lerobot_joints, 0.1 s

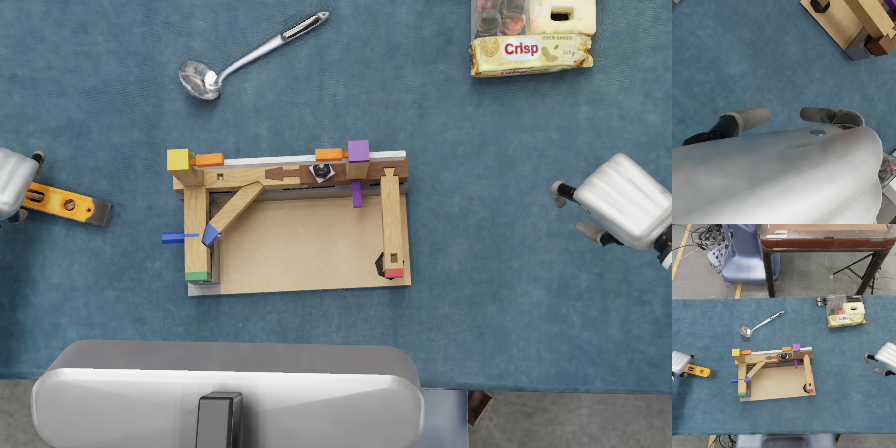R joints 48 -58 -35 -64 -97 86 30, 382 -353 213, -2 28 -96, 72 67 18, 31, tips 3 98 118, -9 125 147, -17 78 93, -35 75 87, -51 83 81. L joints -26 -79 -24 -58 96 24 12, 446 444 40, 0 0 -100, 97 -25 0, 58, tips 1 82 131, 18 132 153, 18 81 75, 34 84 74, 51 87 68. Camera 226 -42 1136, 15 0 -99, 0 -100 0
{"right_j1.pos": 48.0, "right_j2.pos": -57.7, "right_j3.pos": -34.8, "right_j4.pos": -64.4, "right_j5.pos": -96.7, "right_j6.pos": 86.0, "right_j7.pos": 30.2, "right_grip.pos": 29, "right_thumb_x.pos": 3.5, "right_thumb_y.pos": 97.7, "right_thumb_z.pos": 118.1, "right_index_x.pos": -9.4, "right_index_y.pos": 125.4, "right_index_z.pos": 147.3, "right_middle_x.pos": -17.3, "right_middle_y.pos": 78.4, "right_middle_z.pos": 92.9, "right_ring_x.pos": -34.6, "right_ring_y.pos": 74.8, "right_ring_z.pos": 87.4, "right_little_x.pos": -51.3, "right_little_y.pos": 83.2, "right_little_z.pos": 81.4, "left_j1.pos": -25.7, "left_j2.pos": -79.2, "left_j3.pos": -23.8, "left_j4.pos": -57.7, "left_j5.pos": 96.0, "left_j6.pos": 23.6, "left_j7.pos": 12.2, "left_grip.pos": 57, "left_thumb_x.pos": 0.7, "left_thumb_y.pos": 82.2, "left_thumb_z.pos": 130.8, "left_index_x.pos": 18.4, "left_index_y.pos": 132.3, "left_index_z.pos": 152.6, "left_middle_x.pos": 18.2, "left_middle_y.pos": 80.5, "left_middle_z.pos": 75.1, "left_ring_x.pos": 33.8, "left_ring_y.pos": 83.6, "left_ring_z.pos": 73.5, "left_little_x.pos": 50.9, "left_little_y.pos": 86.5, "left_little_z.pos": 68.4}

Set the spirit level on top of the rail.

{"right_j1.pos": 48.0, "right_j2.pos": -57.7, "right_j3.pos": -34.8, "right_j4.pos": -64.4, "right_j5.pos": -96.7, "right_j6.pos": 86.0, "right_j7.pos": 30.2, "right_grip.pos": 35, "right_thumb_x.pos": 3.6, "right_thumb_y.pos": 98.0, "right_thumb_z.pos": 117.5, "right_index_x.pos": -9.4, "right_index_y.pos": 124.6, "right_index_z.pos": 147.1, "right_middle_x.pos": -17.4, "right_middle_y.pos": 78.4, "right_middle_z.pos": 93.1, "right_ring_x.pos": -34.5, "right_ring_y.pos": 74.8, "right_ring_z.pos": 87.3, "right_little_x.pos": -51.3, "right_little_y.pos": 83.2, "right_little_z.pos": 81.3, "left_j1.pos": -26.3, "left_j2.pos": -80.8, "left_j3.pos": -22.8, "left_j4.pos": -55.5, "left_j5.pos": 97.2, "left_j6.pos": 24.6, "left_j7.pos": 10.8, "left_grip.pos": 63, "left_thumb_x.pos": 0.6, "left_thumb_y.pos": 83.0, "left_thumb_z.pos": 130.0, "left_index_x.pos": 18.5, "left_index_y.pos": 131.9, "left_index_z.pos": 152.5, "left_middle_x.pos": 18.3, "left_middle_y.pos": 80.4, "left_middle_z.pos": 75.2, "left_ring_x.pos": 33.8, "left_ring_y.pos": 83.6, "left_ring_z.pos": 73.4, "left_little_x.pos": 50.8, "left_little_y.pos": 86.6, "left_little_z.pos": 68.2}
